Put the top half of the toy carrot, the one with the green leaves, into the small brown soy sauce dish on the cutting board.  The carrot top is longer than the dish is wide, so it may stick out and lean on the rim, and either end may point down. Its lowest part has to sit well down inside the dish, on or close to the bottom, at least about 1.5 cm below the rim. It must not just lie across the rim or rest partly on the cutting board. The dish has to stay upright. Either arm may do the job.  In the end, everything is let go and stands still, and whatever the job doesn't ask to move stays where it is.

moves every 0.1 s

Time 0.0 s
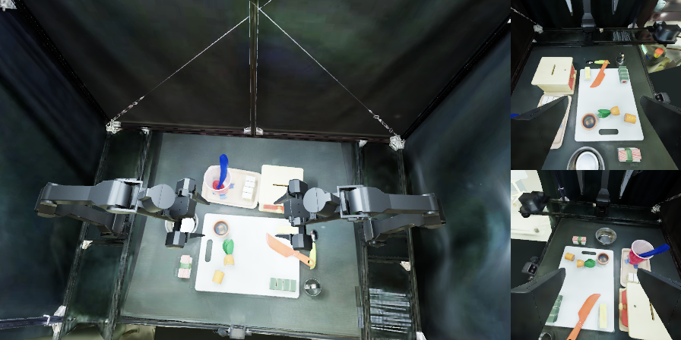C568 R514727305425566502501499600086 L469731304575565492492498400086

L501501500499500501500
L502504499497498502500
L505508499494496504500
L507514498491494506500
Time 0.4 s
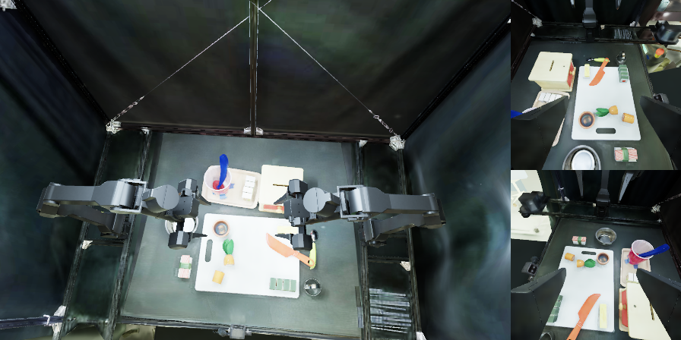C568 R514727306425566502501499600086 L470733304573568492496493400086

L510518498488491509500
L510522497486489511500
L511525497484487512500
L512528497483485514500
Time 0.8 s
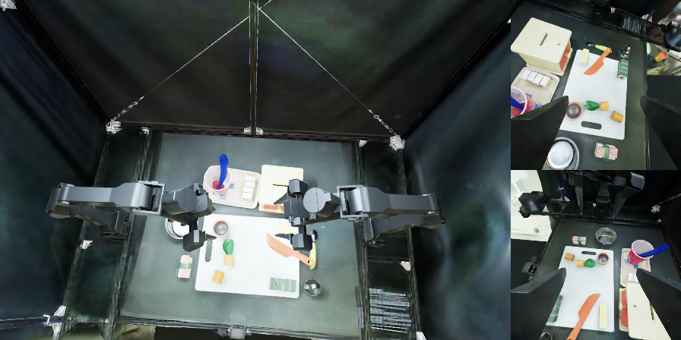C568 R514727306425566502501499600086 L474743303563577489515475404086

L512531497482483516500
L512533497481481517500
L511535497481480517500
L509536497482478518500
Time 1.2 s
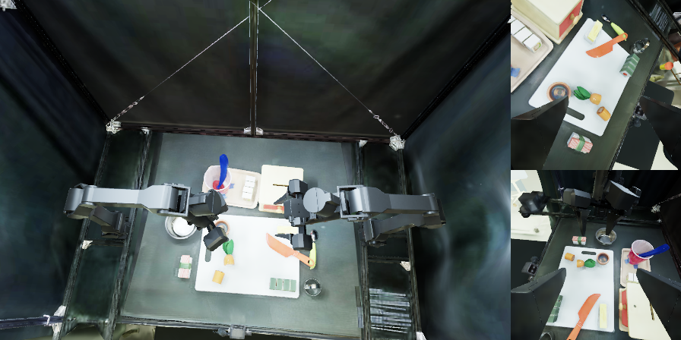C568 R514727306425566502501499600086 L479757302547587484547460421086

L508537497483476520500
L507537498483475520500
L505537498484475520500
L504535498486475520500
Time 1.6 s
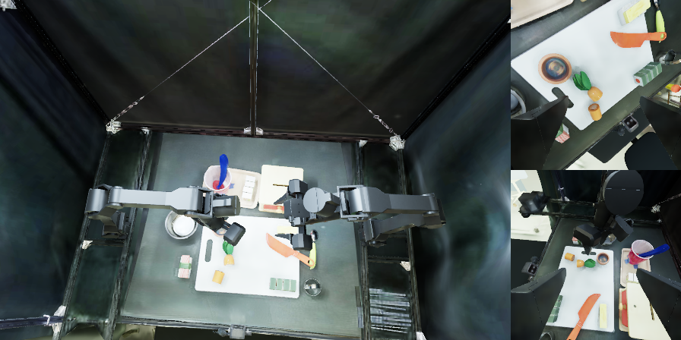C568 R514727306425566502501499600086 L481772302528593478581465453086

L502533498488476520500
L501532498489477519500
L500529498490478518500
L500527499492479517500
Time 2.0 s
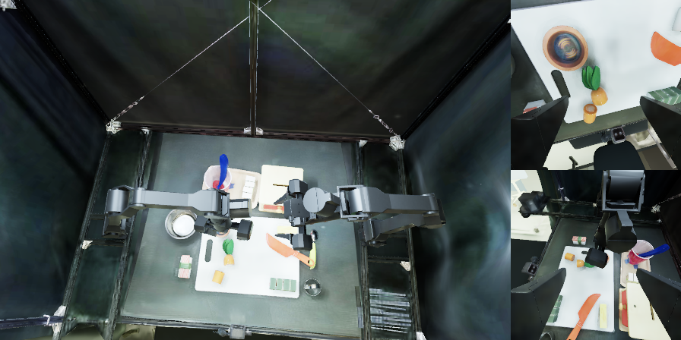C568 R514727306425566502501499600086 L480786301511595472598485486086

L499523498494481515500
L499520498495484513500
L499516499496487510500
L499511500497491507500
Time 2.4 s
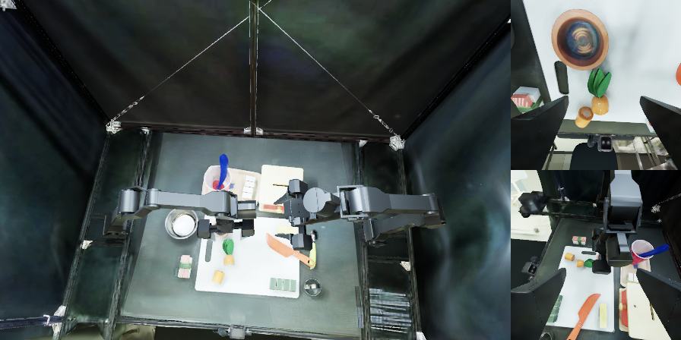C568 R514727306425566502501499600086 L479793301501595468600501507086

L500506500498494504500
L501502500499498502500
hold
hold
